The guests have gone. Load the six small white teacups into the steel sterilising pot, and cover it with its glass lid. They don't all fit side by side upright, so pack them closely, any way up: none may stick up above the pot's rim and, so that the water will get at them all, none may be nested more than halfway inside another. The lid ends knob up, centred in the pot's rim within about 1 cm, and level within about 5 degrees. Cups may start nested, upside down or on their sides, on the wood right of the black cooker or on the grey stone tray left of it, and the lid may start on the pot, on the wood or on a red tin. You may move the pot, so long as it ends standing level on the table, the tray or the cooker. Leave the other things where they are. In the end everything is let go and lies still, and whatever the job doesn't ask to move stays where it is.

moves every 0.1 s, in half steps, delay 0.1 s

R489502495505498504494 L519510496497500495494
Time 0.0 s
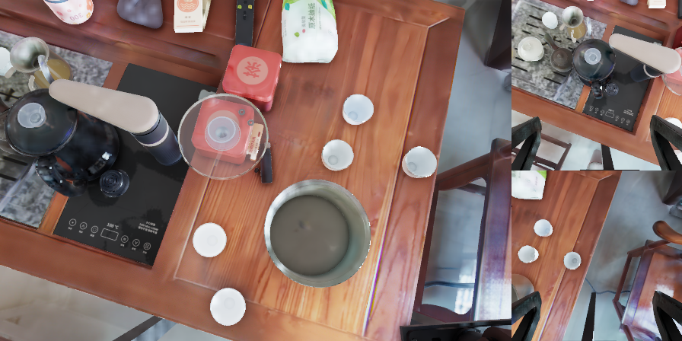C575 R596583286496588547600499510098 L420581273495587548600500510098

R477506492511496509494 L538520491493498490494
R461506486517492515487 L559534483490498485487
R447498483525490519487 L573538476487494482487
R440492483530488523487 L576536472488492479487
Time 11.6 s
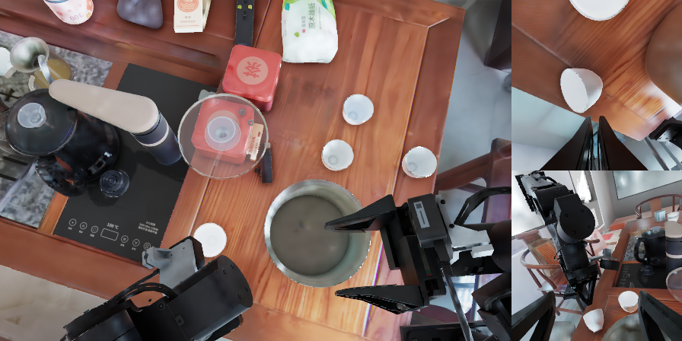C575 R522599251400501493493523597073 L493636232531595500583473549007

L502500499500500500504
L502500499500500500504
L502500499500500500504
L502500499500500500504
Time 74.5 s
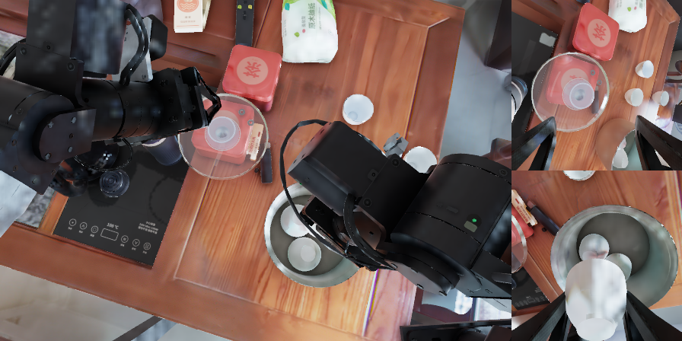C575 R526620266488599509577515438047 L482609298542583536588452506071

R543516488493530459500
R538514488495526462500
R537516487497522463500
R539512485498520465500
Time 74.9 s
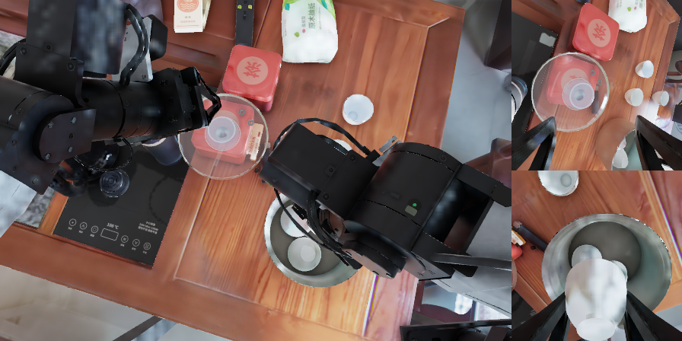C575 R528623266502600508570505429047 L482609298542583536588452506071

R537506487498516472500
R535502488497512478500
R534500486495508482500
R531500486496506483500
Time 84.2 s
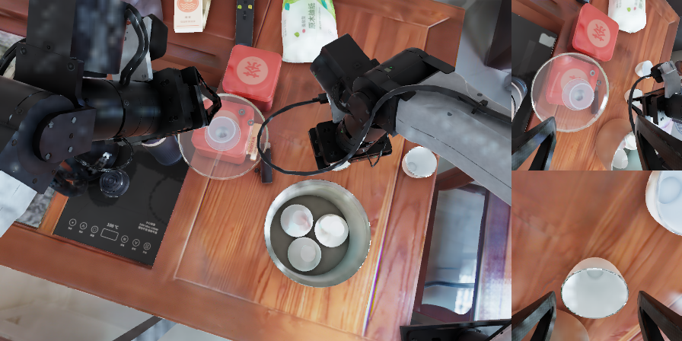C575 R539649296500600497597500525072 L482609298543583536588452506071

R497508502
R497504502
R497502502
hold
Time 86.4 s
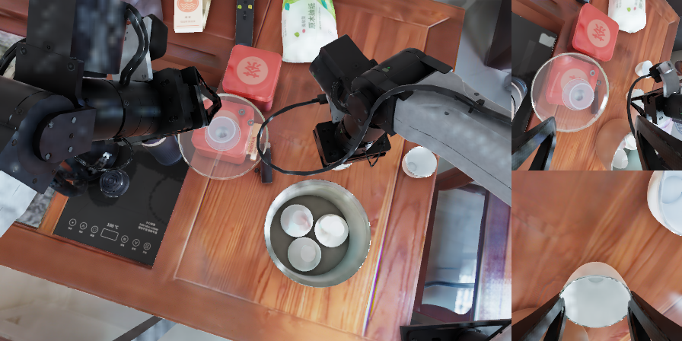C575 R538648296501600497597500526054 L482609298543583536588452506071

R495398489503458505500
R490384478505448507500
R487380467505442507500
R481386455503440508500
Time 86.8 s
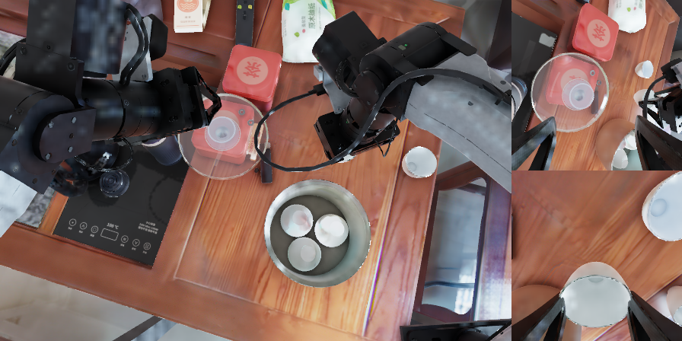C575 R538638297500600498591501542054 L482609298543583536588452506071

R478396447503438508500
R475410439502438506500
R476416437503438508500
R471424437507440510500
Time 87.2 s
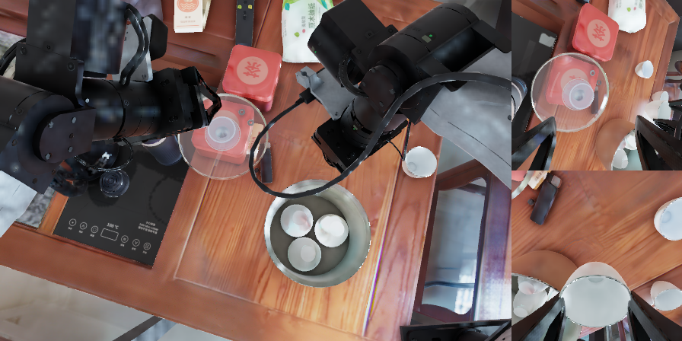C575 R534626290499600498575502566054 L482609298543583536588452506071

R471428437508440512500
R468436437509440513500
R468444437509440513500
R467454435508440512500
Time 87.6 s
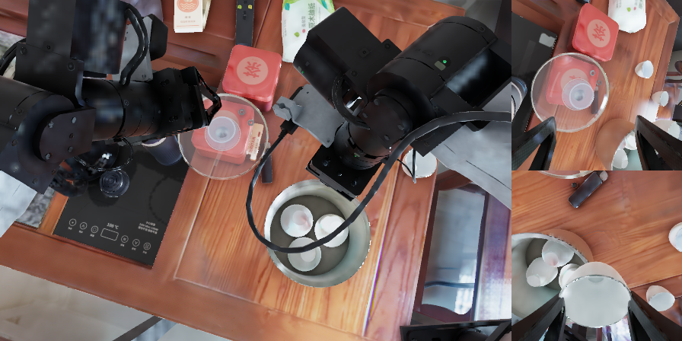C575 R528618282496600500553502584054 L482609298543583536588452506071

R469464434506440508500
R469474431503440508500
R471480433502442506500
R472486432501442504500
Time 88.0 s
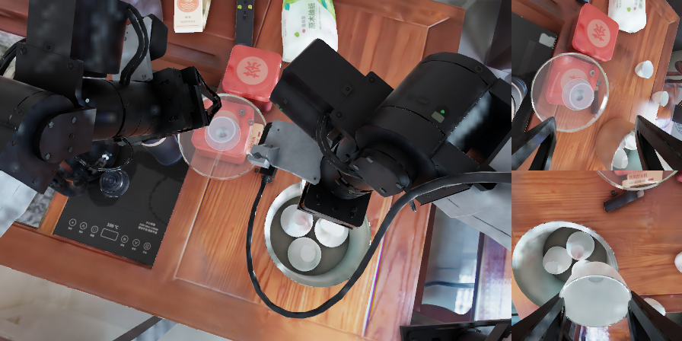C575 R523615273494600500527501596054 L482609298543583536588452506071

R473488436499444506500
R481488452499458506500
R486492459499462506500
R489494464500468507500
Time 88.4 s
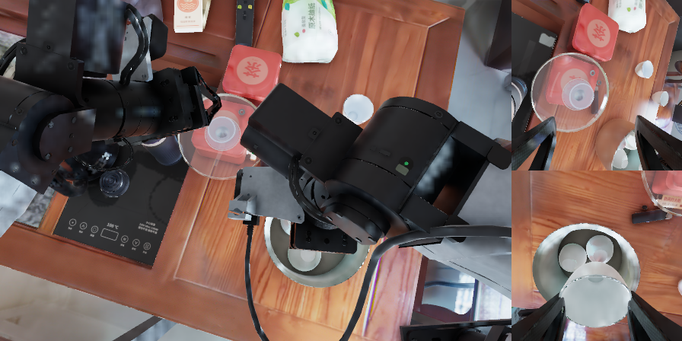C575 R518616265495600498503502600054 L482609298543583536588452506071

R489498464499468506500
R486494466501472509500
R486488476502478511500
R489490481502482511500
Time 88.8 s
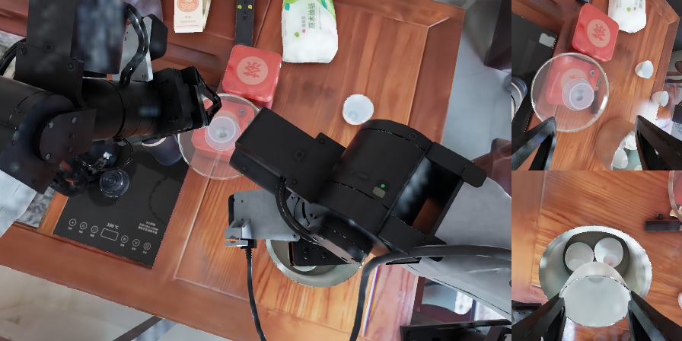C575 R518619261497600496490503599054 L482609298543583536588452506071

R491492484502484511500
R491496484502484511500
R490496482502482511500
R490492485501484512500
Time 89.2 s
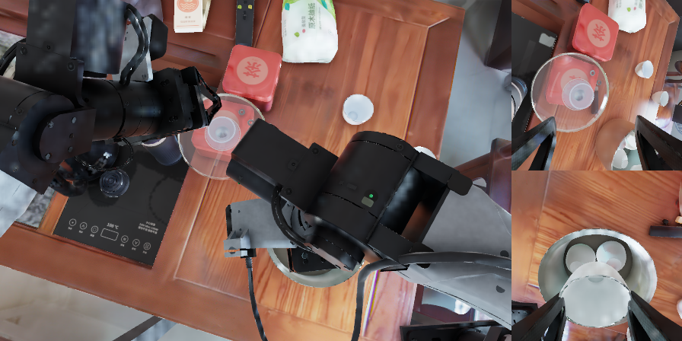C575 R517621260497600496485503599054 L482609298543583536588452506071

R491484487501488512500
R492480488501492512500
R495480489502494511500
R496480488502494511500
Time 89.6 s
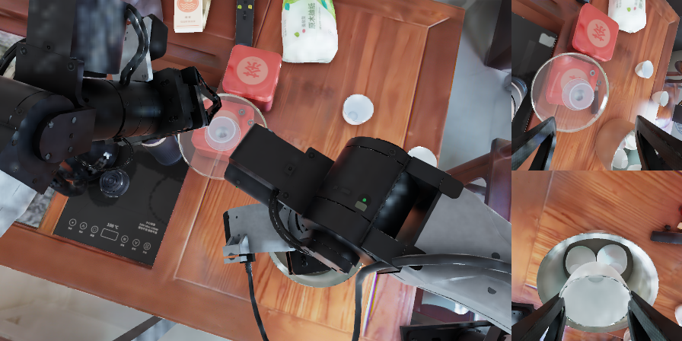C575 R516622259497600496481503598054 L482609298543583536588452506071

R496480488501496509500
R498482489501496509500
R495490493501498504500
R498498497
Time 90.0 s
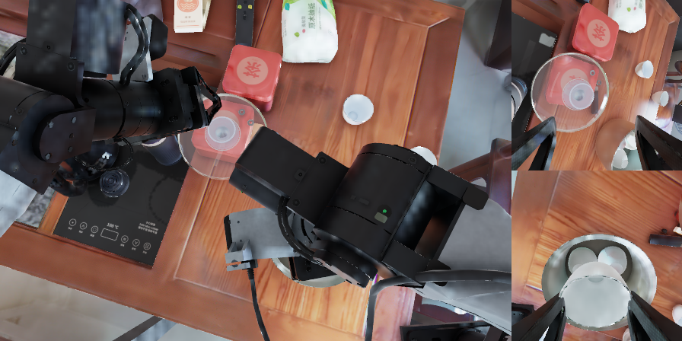C575 R516619258493600497479501598054 L482609298543583536588452506071

hold
hold
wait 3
R499516503
R499530506
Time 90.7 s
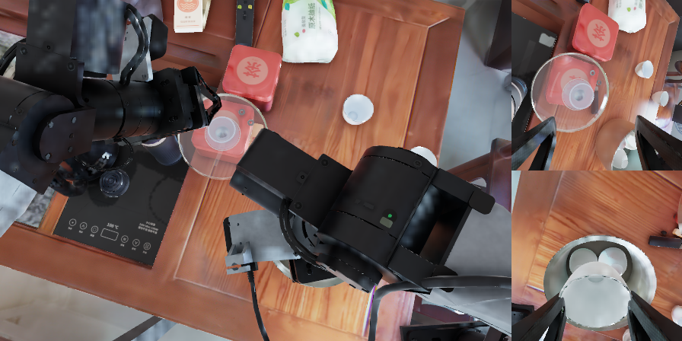C575 R516619258492600497479501598054 L482609298543583536588452506071

R499554506
R497564507
R494550509
R488540511503500505500
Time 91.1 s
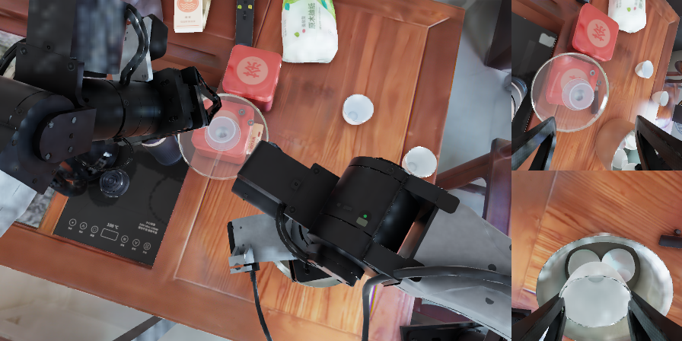C575 R517627257495600496479503598054 L482609298543583536588452506071

R486536512505500507500
R491538508
R493532507
R491524508
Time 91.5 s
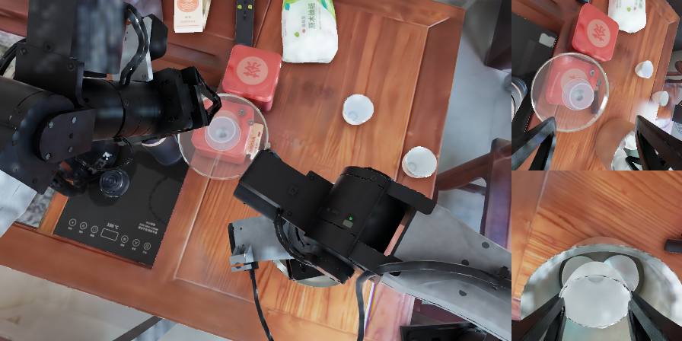C575 R516633257493600496479502598054 L482609298543583536588452506071

R493522507
R495522506
R496524505
R498526504
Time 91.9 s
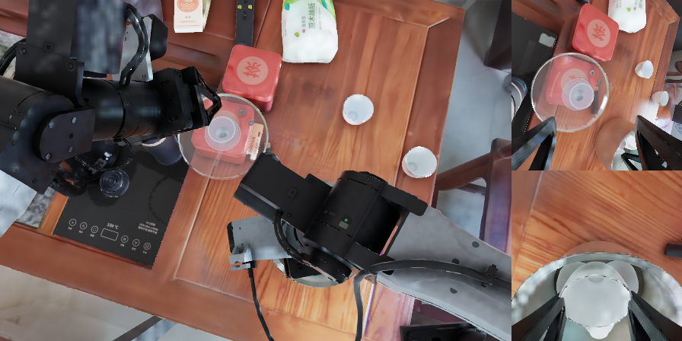C575 R515635258492600498479501598054 L482609298543583536588452506071

R498522501
R499518503
R498512504
R499512503
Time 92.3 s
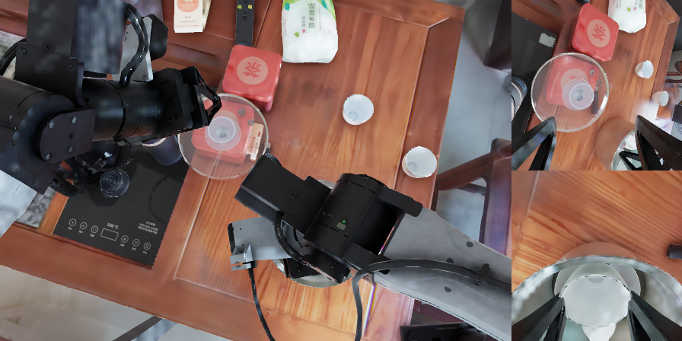C575 R515637258491600498479500598054 L482609298543583536588452506071

R501512502
R500512500
R502512499
R502508499
R503504501
hold
